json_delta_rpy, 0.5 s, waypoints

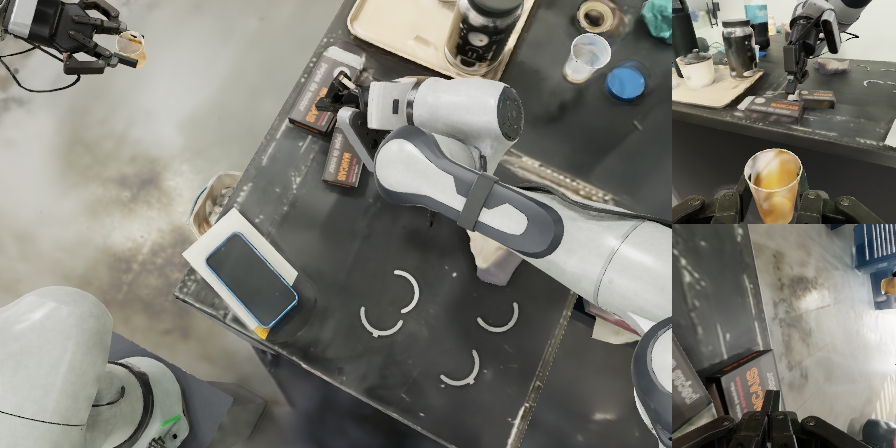R 562 215 66, -1 79 -62, 17 61 77, 1. L 478 516 129, 30 -86 -42, -95 -33 -1, 39. Camera 159 -15 1009, 23 12 -97, 46 -89 0

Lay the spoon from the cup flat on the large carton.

{"right": {"position": {"x": 1.7, "y": 16.5, "z": -14.2}, "rotation": {"roll": 1.5, "pitch": -0.6, "yaw": 0.8}, "grip": 0.00}, "left": {"position": {"x": 6.3, "y": 7.3, "z": -4.4}, "rotation": {"roll": -0.4, "pitch": 1.0, "yaw": 0.9}}}
